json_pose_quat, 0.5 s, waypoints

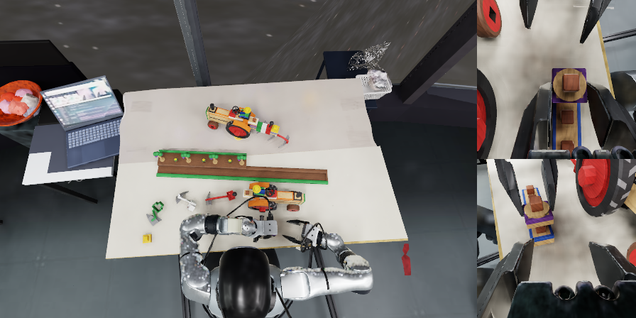R 169 -172 50, 34 88 -34, 93 -36 0, 53. L 162 -104 51, -5 -66 -75, -100 9 -1, 30. Camera 77 4 1031, 37 1 -93, -3 -100 -2
{"right": {"position": [0.169, -0.172, 0.050], "rotation": [0.326, -0.675, -0.463, -0.472], "gripper": 0.053}, "left": {"position": [0.162, -0.104, 0.051], "rotation": [0.257, 0.629, -0.693, 0.243], "gripper": 0.030}}

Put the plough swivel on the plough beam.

{"right": {"gripper": 0.054}, "left": {"position": [0.162, -0.106, 0.047], "rotation": [0.259, 0.626, -0.695, 0.241], "gripper": 0.017}}
